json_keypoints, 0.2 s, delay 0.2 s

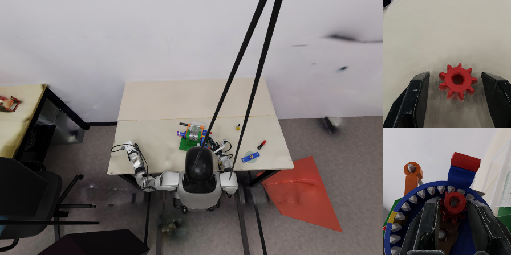R 323 -65 93, 77 58 26, 35 -5 -93, 24. L 290 460 20, 75 43 -50, 50 -87 1, 46. Camera -179 24 1119, 49 2 -87, 1 -100 -1
{"right": {"points": [230.6, -134.5, 62.0, 315.2, -63.5, 113.7, 330.7, -65.6, 73.0]}, "left": {"points": [199.4, 409.1, 80.1, 306.1, 432.0, 20.4, 273.3, 488.7, 19.5]}}

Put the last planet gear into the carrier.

{"right": {"points": [230.7, -134.5, 62.0, 315.5, -63.6, 113.4, 330.6, -65.6, 73.6]}, "left": {"points": [205.6, 410.5, 76.8, 301.2, 453.5, 17.5, 290.9, 471.3, 17.3]}}
